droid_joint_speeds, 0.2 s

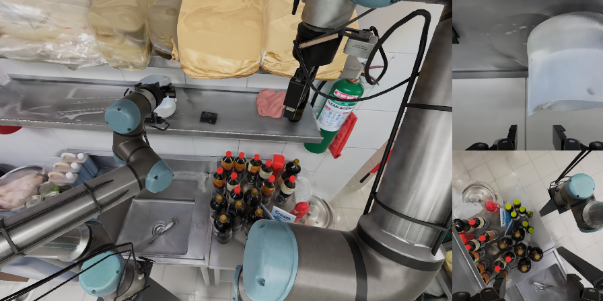R joints 87 -92 35 -33 -90 -67, 302 -191 1380, 0 0 -100, -90 44 0, 70. L joints 50 -108 119 -169 -53 -14, 565 217 1236, 95 -1 -30, 1 100 0, 43. Camera -95 -60 1669, 65 3 -76, 9 -100 3

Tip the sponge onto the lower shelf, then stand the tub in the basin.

[0.00, 0.00, 0.00, 0.00, 0.00, 0.00, 0.20, 0.20, 0.31, -0.22, -0.07, -0.20, 0.04, 0.50]
